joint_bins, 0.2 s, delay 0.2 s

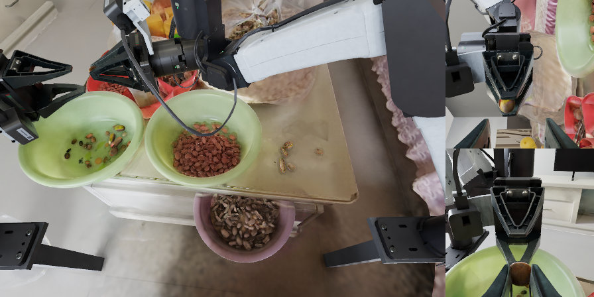R joints 57 137 101 33 -47 -2, 243 179 192, -24 97 -4, 97 24 -1, 16. L joints -8 74 13 59 69 91, 228 230 183, 22 -98 -1, -2 1 -100, 40. Camera -68 -20 437, 53 -2 -85, -2 -100 1

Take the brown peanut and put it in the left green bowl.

128 128 128 128 128 128 36 123 131 130 129 123 128 107
